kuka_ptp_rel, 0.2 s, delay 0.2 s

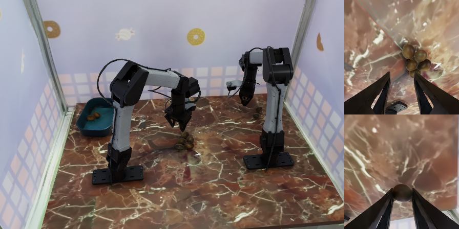R joints -1 111 82 -62 1 -65, 355 -317 63, -2 -1 -100, 90 -44 -1, 38. L joints -54 103 74 -61 0 -11, 190 45 77, 1 -1 -100, -68 -73 1, 50. Camera -772 191 944, 77 -10 -63, -12 -99 0

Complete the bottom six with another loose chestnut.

R: PTP_REL {A1 3.20, A2 -1.07, A3 -0.80, A4 -0.57, A5 -0.05, A6 2.64}
R: GRIP(32.6)
L: PTP_REL {A1 4.27, A2 1.82, A3 3.09, A4 -1.31, A5 0.13, A6 4.81}
L: GRIP(50.1)
